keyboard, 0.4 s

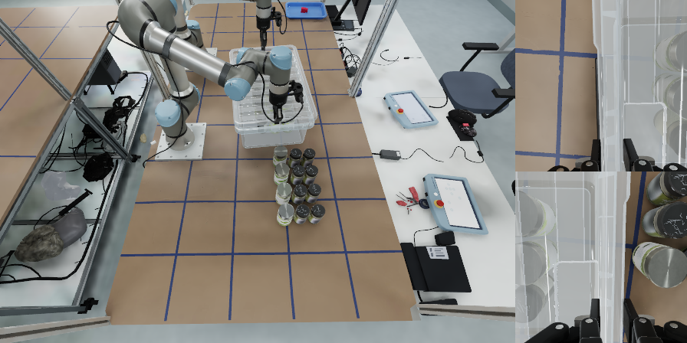R 74 768 710, 0 100 0, 11 0 -99, 23. L 19 769 1265, -1 100 1, 10 1 -99, 23. Camera 997, -1 87 50, 100 2 0

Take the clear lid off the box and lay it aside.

R> f1 w8 x23 L> a1 w8 x23
